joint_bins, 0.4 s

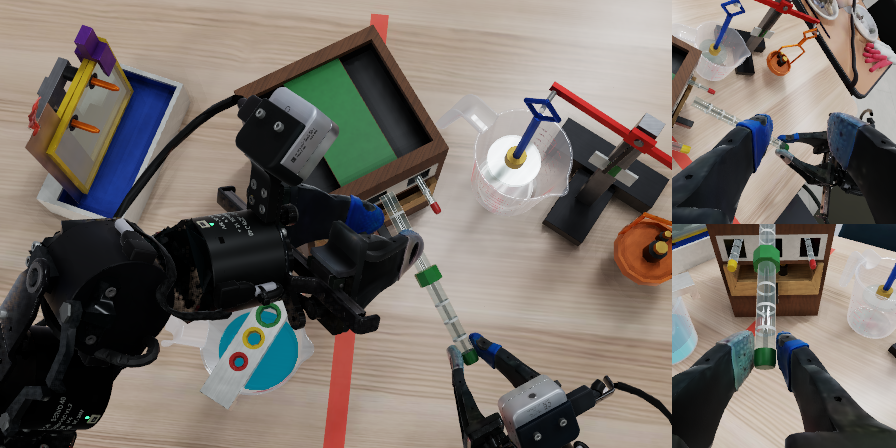R joints -28 33 -15 97 16 13 15, 243 -104 140, 79 55 -28, 57 -82 0, 13. L joints -22 -21 24 120 -61 16 70, 286 -29 298, 40 -77 -50, -56 -63 54, 35. Camera 132 -12 818, 28 4 -96, 13 -99 0

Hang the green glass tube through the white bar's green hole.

139 110 122 92 116 132 204 0 126 124 131 128 124 131 124 97
